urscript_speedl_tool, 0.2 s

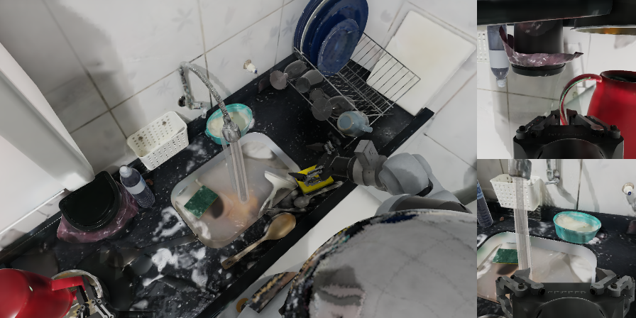R 169 818 423, -67 59 45, 56 1 83, 102. L -363 785 93, -46 -21 86, -89 6 -46, 12. Camera 985, 0 89 46, 100 0 0

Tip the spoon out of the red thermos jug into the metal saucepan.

speedl(in_tool([0.000, 0.000, 0.000, 0.00, 0.00, 0.00]), a=5) # right
rq_move(0) # right
speedl(in_tool([-0.071, 0.072, 0.013, -0.13, 0.01, -0.65]), a=5) # left
rq_move(255) # left
